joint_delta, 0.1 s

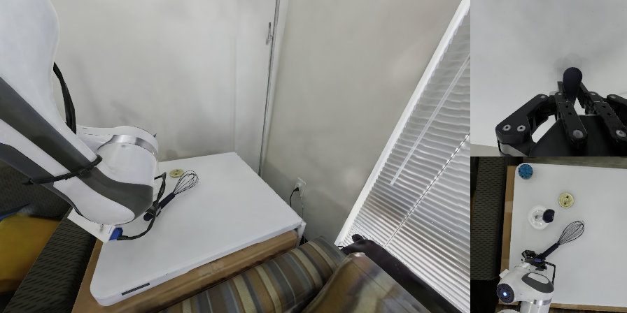R joints -6 47 9 -106 -134 181 124, 592 115 35, 42 11 -90, -14 99 6, 23. Camera 405 -299 440, 76 46 -45, 54 -84 5

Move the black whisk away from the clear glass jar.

R417476562436440464513477
